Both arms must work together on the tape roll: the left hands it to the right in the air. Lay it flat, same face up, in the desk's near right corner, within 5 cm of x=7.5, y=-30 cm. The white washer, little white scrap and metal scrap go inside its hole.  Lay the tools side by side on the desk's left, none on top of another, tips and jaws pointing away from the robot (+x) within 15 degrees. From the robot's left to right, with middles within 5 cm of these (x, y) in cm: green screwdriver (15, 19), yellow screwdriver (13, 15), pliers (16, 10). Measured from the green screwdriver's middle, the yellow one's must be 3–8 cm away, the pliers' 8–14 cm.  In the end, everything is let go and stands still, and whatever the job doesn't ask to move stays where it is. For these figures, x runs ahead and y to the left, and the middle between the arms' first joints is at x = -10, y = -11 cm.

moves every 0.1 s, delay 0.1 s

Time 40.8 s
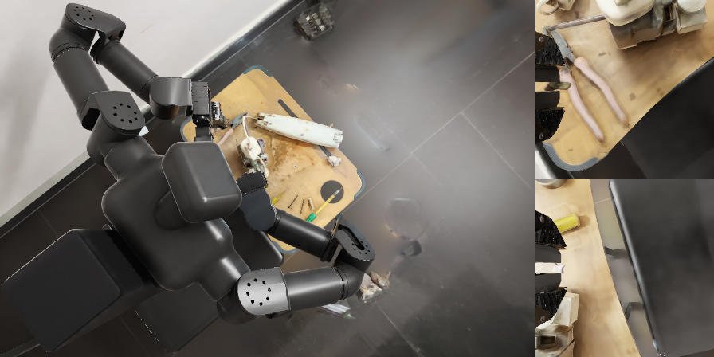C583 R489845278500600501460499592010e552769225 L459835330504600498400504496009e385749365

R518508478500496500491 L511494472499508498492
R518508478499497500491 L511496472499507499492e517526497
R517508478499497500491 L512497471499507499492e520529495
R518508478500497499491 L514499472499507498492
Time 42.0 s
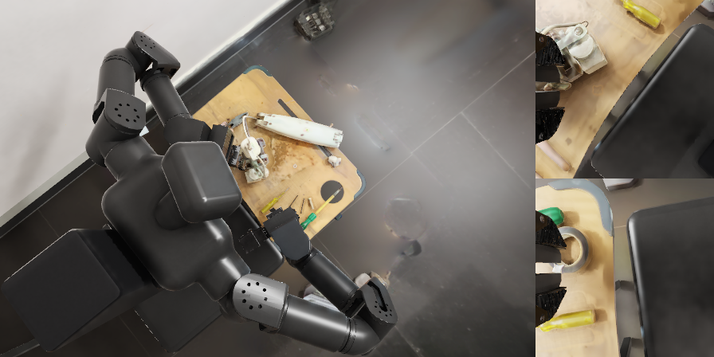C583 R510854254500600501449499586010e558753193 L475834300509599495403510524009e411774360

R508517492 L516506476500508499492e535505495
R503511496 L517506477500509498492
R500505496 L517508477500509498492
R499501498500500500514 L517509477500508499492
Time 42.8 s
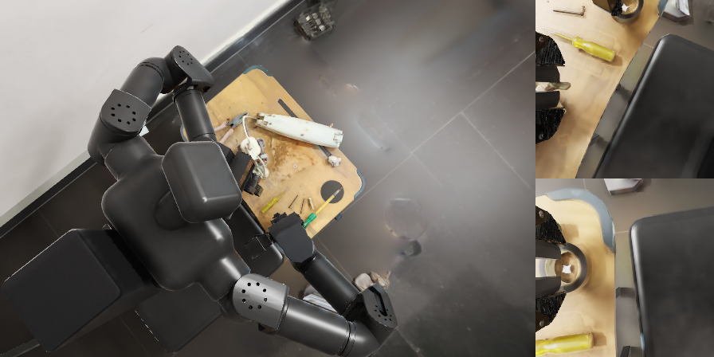C583 R513859251500600500447500585017e557752190 L489840280511599491412514545009e436779353

R500478500 L517511479500507499492
R511479499502499501509 L517511478500508499492e525499488
R522486497503497502508 L518511479500507499492e525497489
R530491494503497502507 L517510480500507499492
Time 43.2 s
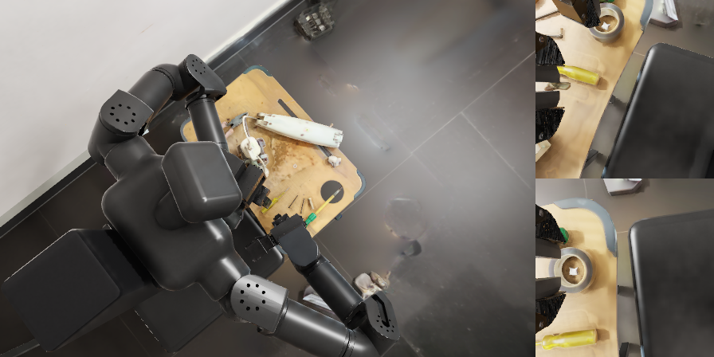C583 R514854250499600501446498584019e557748186 L495844273511599490416515552009e443780349

R532491495504497501500e489485472 L517510480500507498492
R532491494504497501500e488487474 L517510480500507498492
R530491494503497501500 L516510480500507499492
R531491494503497501500 L516510480500507499492
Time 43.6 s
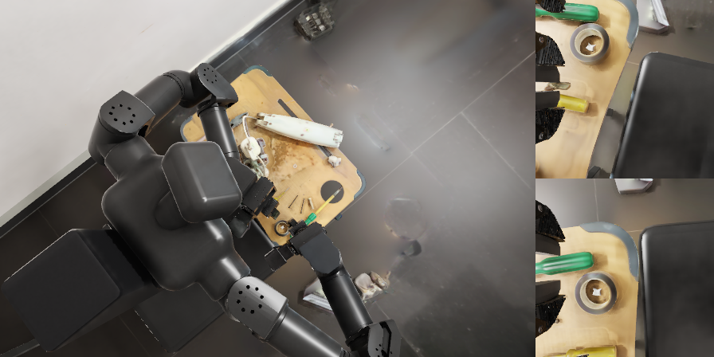C583 R526850246494600506441492580025e553741174 L503849264512599489423517561009e452780343

R532491494504497501500 L516509480500507499492
R532491494503498501500 L515509481500506499492
R532491494503498501500 L515509482500506499492e508506483
R529492495503498501500 L512509485500505499492e504508485
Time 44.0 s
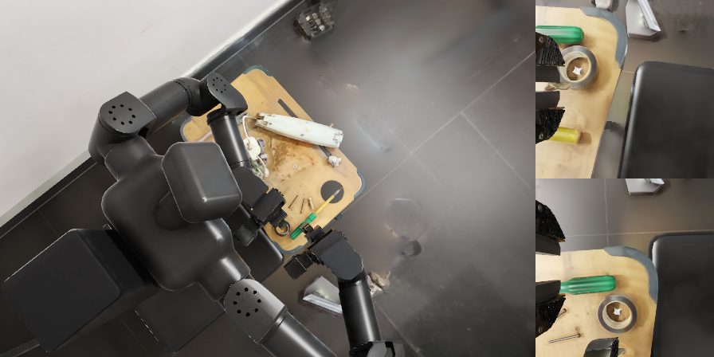C583 R535847244491599510438487578025e550737169 L509852257512598488428518567009e457781338

R526494494502498501500 L510509488499503499492
R521494496502498501500 L508507490499503499492
R515496497 L504504494
R512497498 L503503495
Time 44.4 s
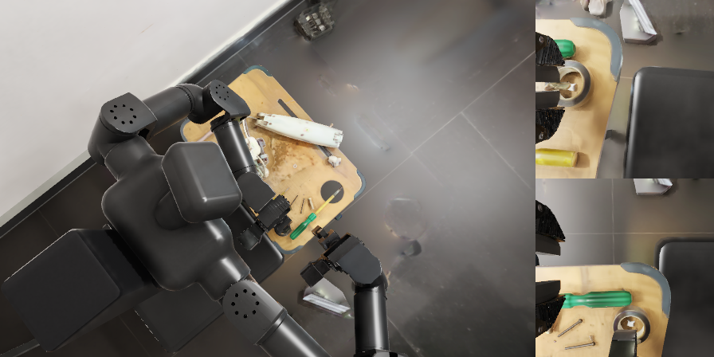C583 R544844242487598513436482575025e549735167 L513855253513598487432519571009e459782333

R510497498501499500500 L502504496e496507494
R511497498 L501504496e494508494
R510498498501499500500 L501504496500501500492
R509498498 L502503498
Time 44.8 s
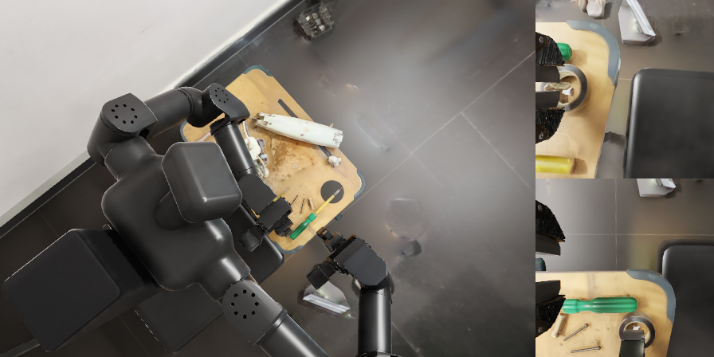C583 R547843241487598514435481574025e548735166 L513857252513598486433519572009e458784331

R509498498 L502502497
R508498499501500500500 L502502497
R508498499 L501503497e495506495
R507498498 L501502497499501500492e494507496
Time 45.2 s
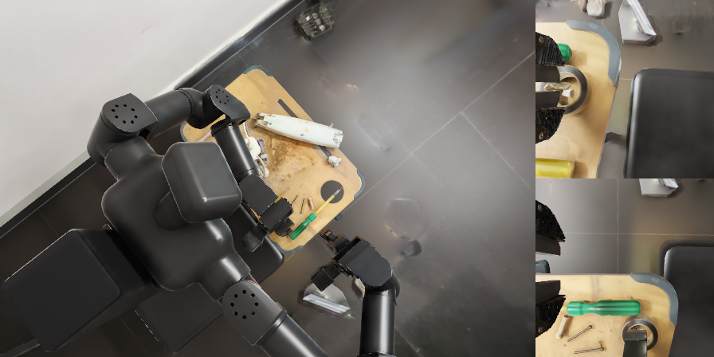C583 R549842241486598515435479573025e548734166 L514858251513598487433519572009e458785330

R505499499 L500501498
R503499500
R502500500
hold
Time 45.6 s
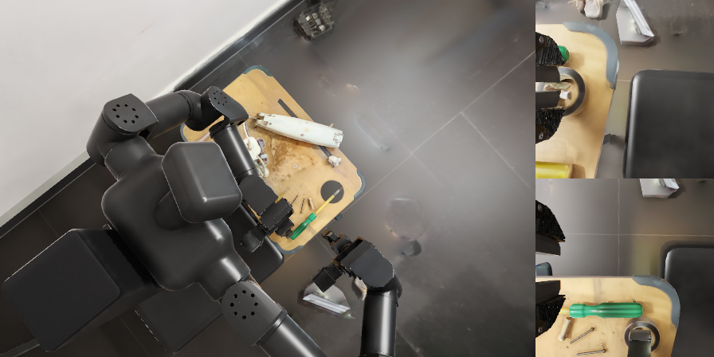C583 R551842241486598515435479573025e548734166 L514858251513598486434519572009e457786329

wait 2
L500502502
L499503504
L500502503500500500514
L500501500500500500508
L500500499500501499506
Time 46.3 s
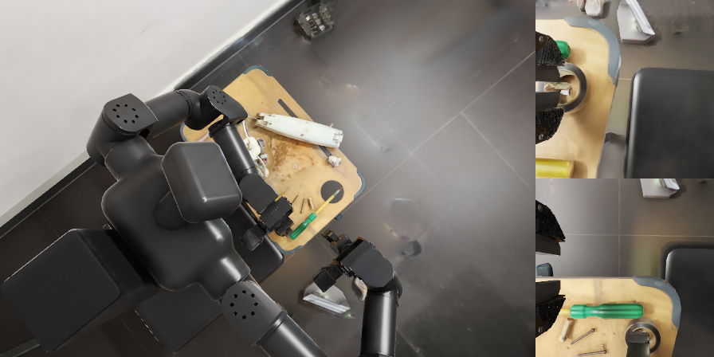C583 R551842240486598515435479573025e548734166 L514859252512598486434519572009e456786330

hold
hold
hold
L508490501499499499519
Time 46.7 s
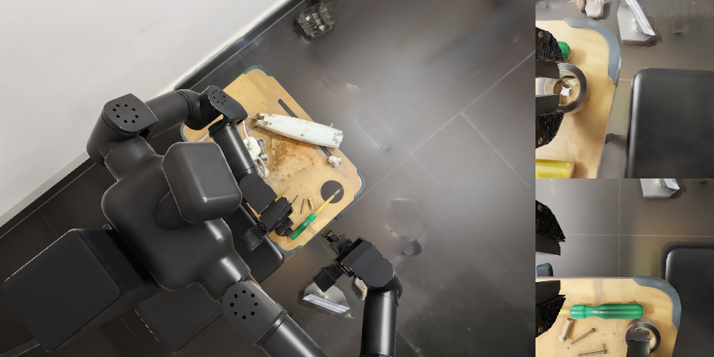C583 R551842240486598515435479573025e548734166 L514859252513598486434519573016e457786330

L517480502497498498519
L524485504496497496515
L522495504497498496506e498502500
L517502505498498498500e497504498
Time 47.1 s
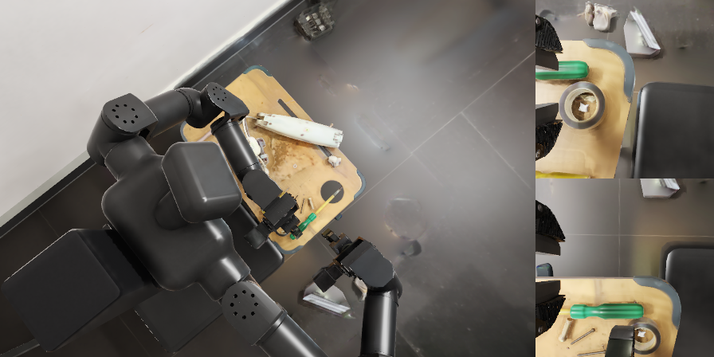C583 R551842241486598515435479573025e548734166 L520854252517597482433524571033e457785331

L510501502
L508501501498499499500
L508501500498499499500
L509501502
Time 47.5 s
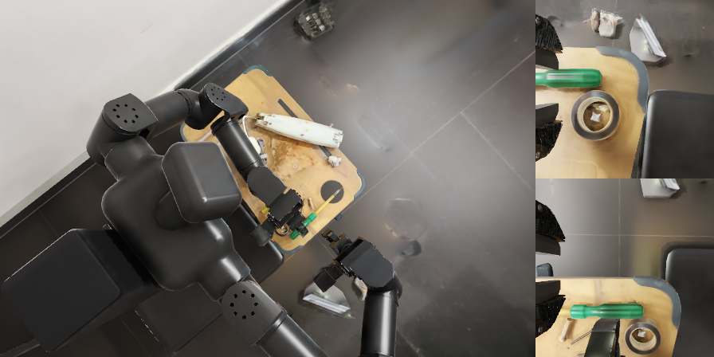C583 R551842241486598515435479573025e548734166 L525855253519596480433528569034e457785331

L507501501499499499500
L507499500
L506500501499499499500
L507500501
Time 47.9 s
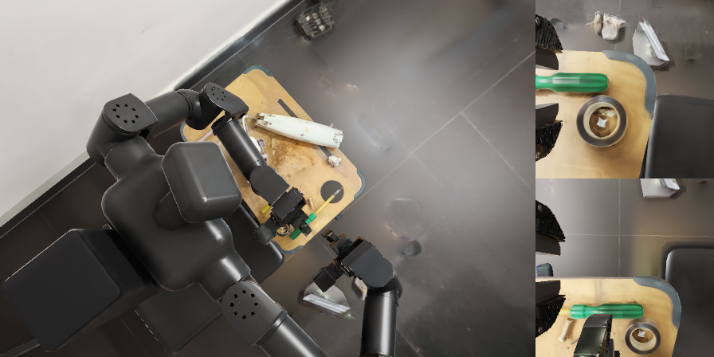C583 R551842241486598515435479573025e548734166 L527855254521596480432529568034e457785330

L507500501499499499500
L505499500e497503498
L502499500
hold
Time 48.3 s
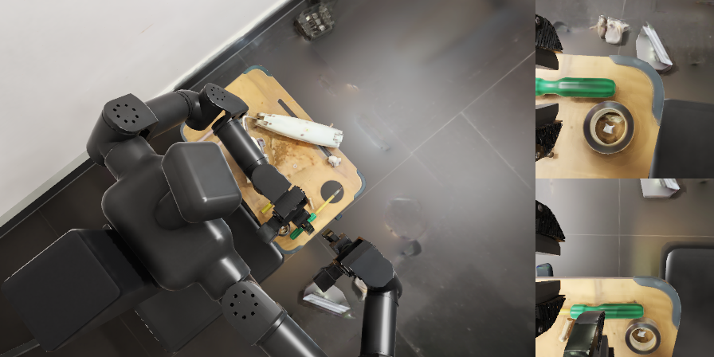C583 R551842241486598515435479573025e548734166 L530855254522595479432531567034e457786330

hold
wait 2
L504509500
L507518499
L505519497
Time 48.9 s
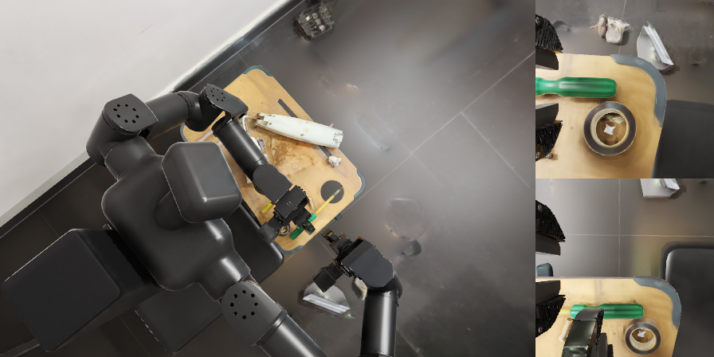C583 R551842241486598515435479573025e548734166 L531858255522595479432531566034e457786329

L502517495
L501510495500501500475
L500503497500501500475
L500500497499501499481
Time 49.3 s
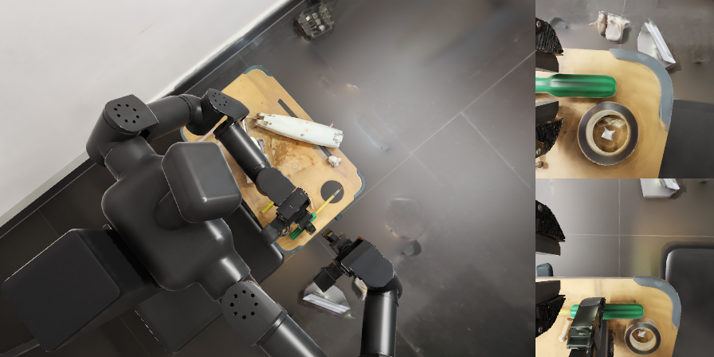C583 R551842241486598515435479573025e548734166 L532863254522595479432530567026e458787327

L499500498499501499486
L499500499500501500486
L499500498500500500486
L499479498
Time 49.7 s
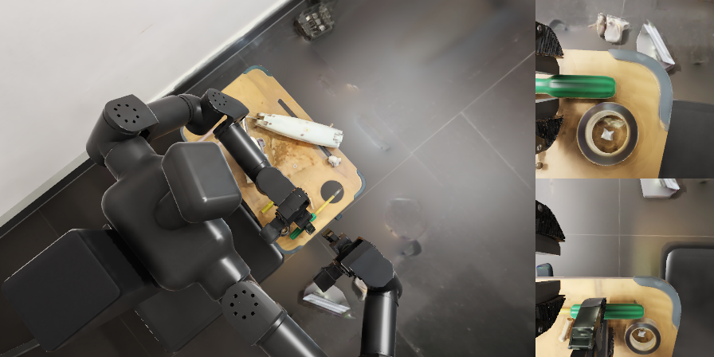C583 R551842241486598515435479573025e548734166 L532863254522595478432531567024e458787327

L500458499
L504466499
L504487501
L500500502
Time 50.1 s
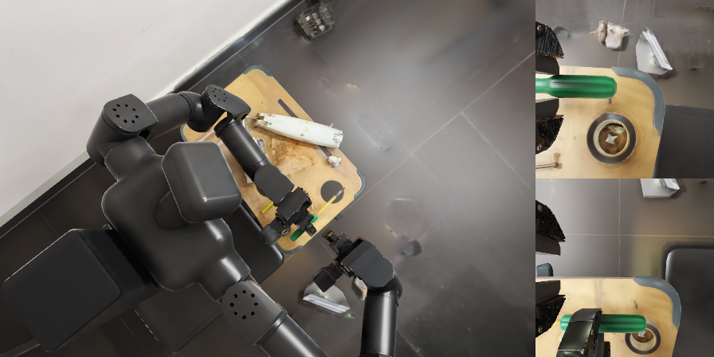C583 R551842241486598515435479573025e548734166 L532853253522595478433531567024e458785329

hold
hold
L492490509
L483482518
L481478523
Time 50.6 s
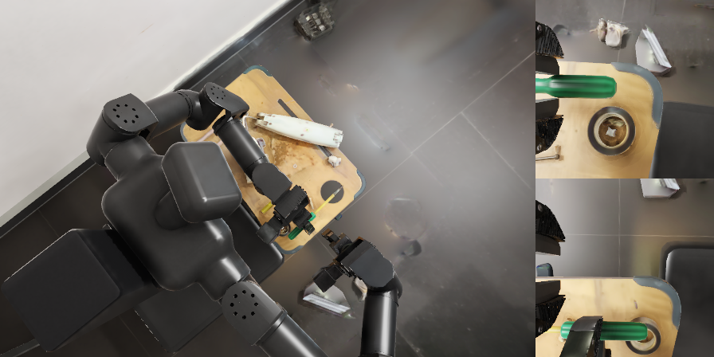C583 R551842241486598515435479573025e548734166 L529850255522595478432531567024e457785331

L488485515
L488484514500501500490
L483480518
L482477522
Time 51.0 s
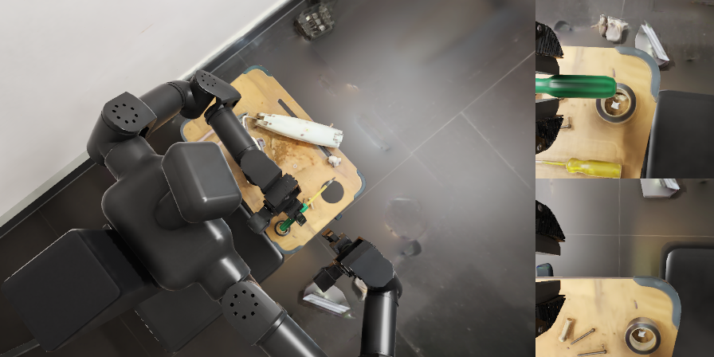C583 R551842241486598515435479573025e548734166 L522844262521595478433530568024e451784339

L489485514
L488485514
L483481518
L480477523
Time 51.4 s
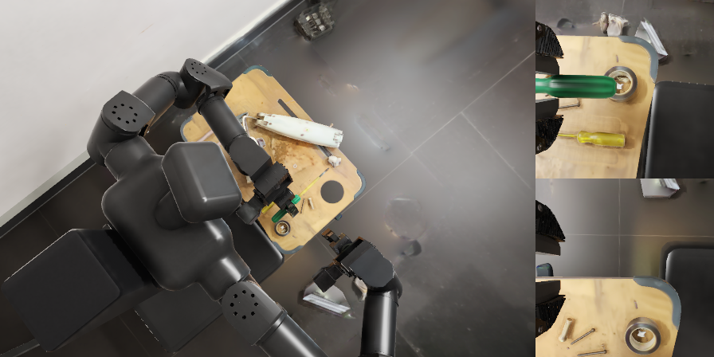C583 R551842241486598515435479573025e548734166 L515837268521595478433530568024e445782346

L488485515
L488485515
L484481518
L481477523500501499490
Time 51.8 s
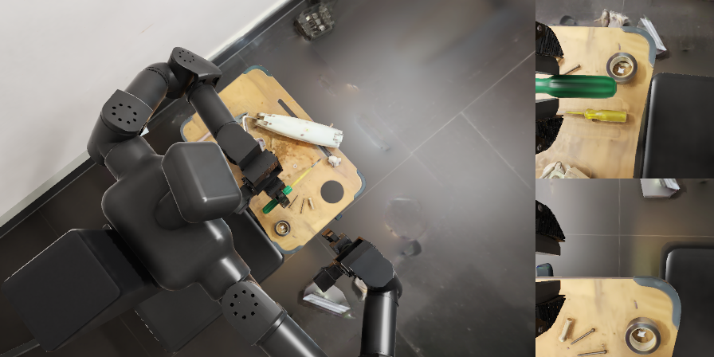C583 R551842241486598515435479573025e548734166 L509830275521595478433530568024e439779352

L488484515
L487486516
L482483519
L488487515
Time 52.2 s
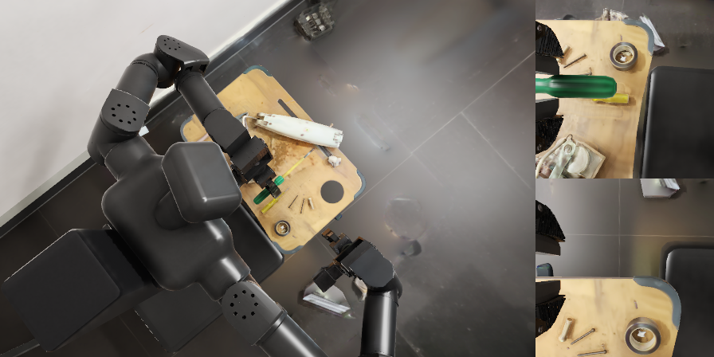C583 R551842241486598515435479573025e549734166 L502823282521595478434531568024e431775358

R496502511499502500500 L490489513e488485513
R492505521498504499500 L485489515e482481515
R486508525498505499500 L482489521
R484509524498505500500 L482490520
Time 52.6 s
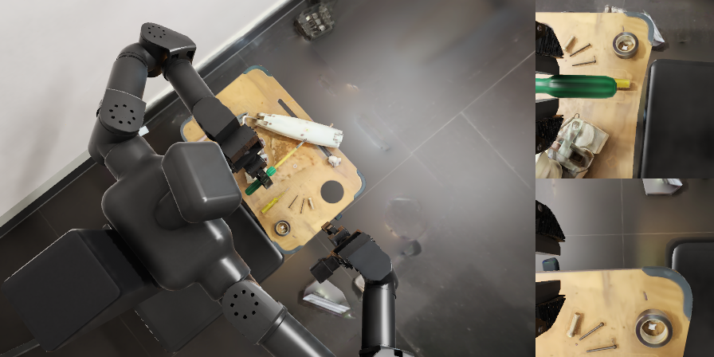C583 R550843247489598515438482576025e551735170 L496819288521595478434531568024e423768364

R485508524498505500500 L482491521
R486508523498505500500 L481492521
R485508523497505500500 L481494521
R486508522497505500500 L481496521
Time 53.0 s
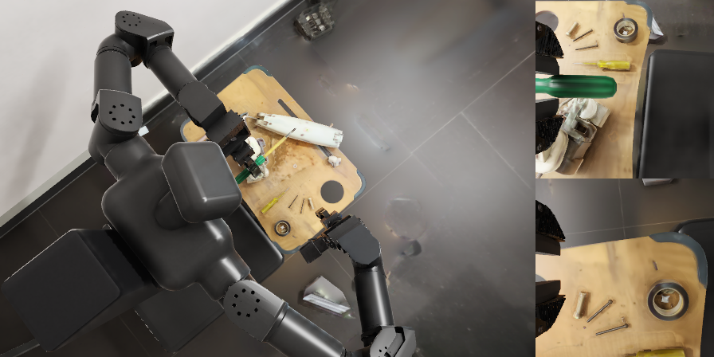C583 R546846257491599513444484582025e556738178 L487816296521595478434531568024e411761368

R486507522498505500500 L481497522
R487507522498505500500 L481498522500501500490
R487506522498504500500e505515520 L481500522
R488506521498504499500e504516520 L481501522
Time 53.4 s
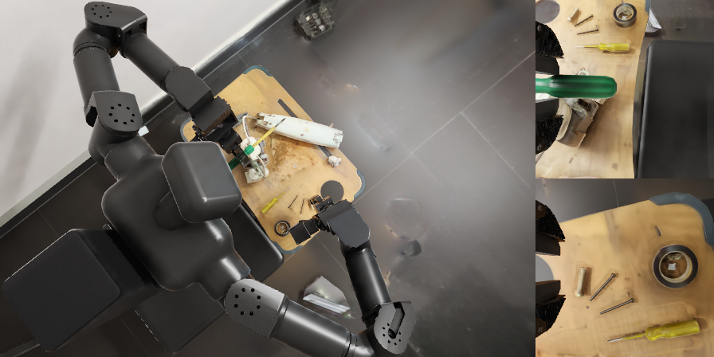C583 R541849266493599510451488586025e559741188 L479815304521595477435531569024e397752369

R489507521498505500500 L480503522
R489507520498505500500 L480504521
R491507519498505499500 L480507521
R490506518498505500500 L481509522
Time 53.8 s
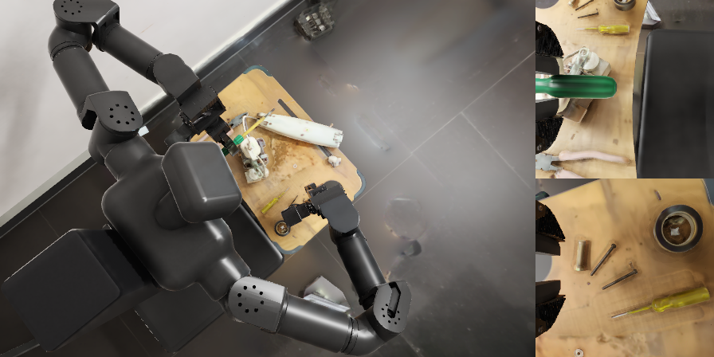C583 R538851274495600508456490589025e561746196 L472816310521595477435531569024e385744367

R491506518499504500500 L481511521
R493506518499504499500 L480513520
R492506516498504500500 L481516518
R491505516498504500500 L481518518501500501490
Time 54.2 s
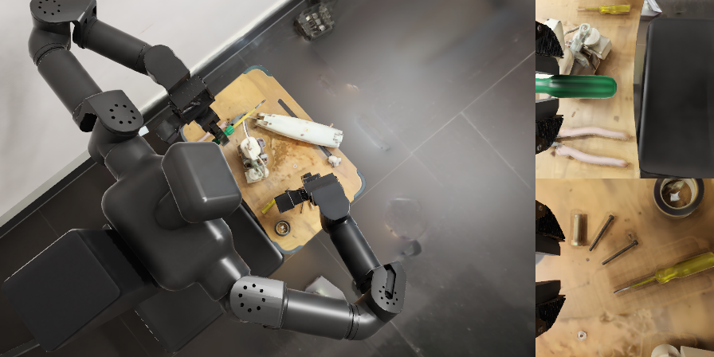C583 R534853283497600507462493592025e561750205 L464821319522595477435531569024e376735363

R493505516498504499500 L482519516
R492505515498504500500 L483520516
R493505514498504500500e495513515 L484521515499501500490
R494505514499504500500e495513514 L483522515
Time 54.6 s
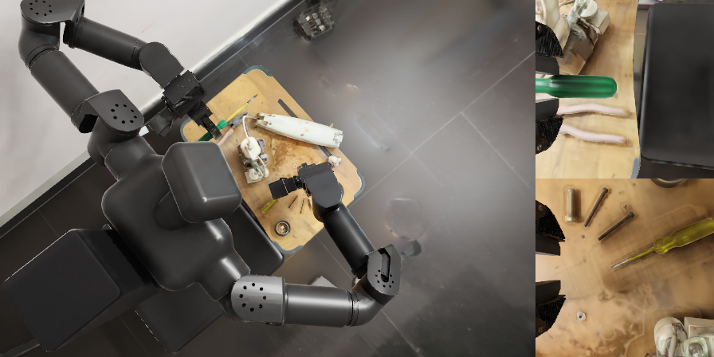C583 R531855289498600504467495594025e560754213 L458828326522595478436531570024e372732360

R492505514499503500500 L483522515
R493505512498503500500 L483522514
R494505511499503500500 L483522514
R495505510499503499500 L483522514
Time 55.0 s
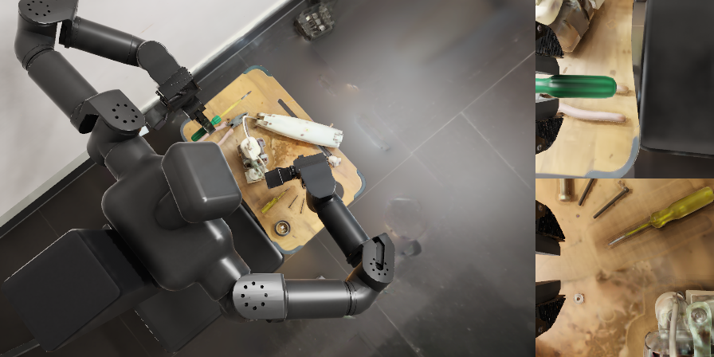C583 R529856295499600503472497596025e559757220 L452837332522595477436532570024e370731359

R495504510499503500500 L483521514
R494503510499503500500 L483521514
R496503508499503500500 L483522514
R495504508499502500500 L483522514
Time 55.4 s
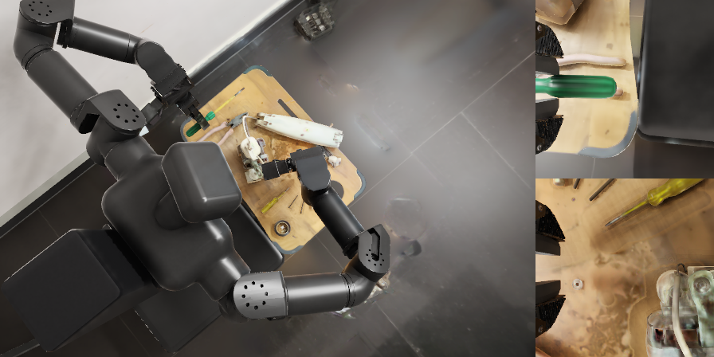C583 R527857299500600502476498597025e557759224 L446845337522595477436532570024e369731358

R496504506 L483522513
R496503505499501500500 L485520512500501501490
R497502502 L490514507
R498501502 L494513503
